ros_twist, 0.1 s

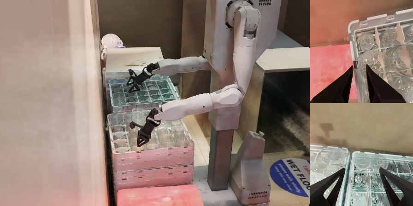R 593 -288 274, 78 -6 -62, 2 -99 13, 89. L 605 252 159, 49 -1 -87, -16 -98 -8, 33. Base. Camera 852 2131 1381, -16 -88 -45, -98 18 0

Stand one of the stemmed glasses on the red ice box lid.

right_twist: {linear: {x: 0.000, y: 0.000, z: 0.000}, angular: {x: 0.00, y: 0.00, z: 0.00}}
right_gripper: {position: 0.089}
left_twist: {linear: {x: 0.034, y: -0.004, z: -0.042}, angular: {x: 0.00, y: 0.00, z: 0.00}}
left_gripper: {position: 0.033}
cmd_vel: {linear: {x: 0.000, y: 0.000}, angular: {z: 0.00}}
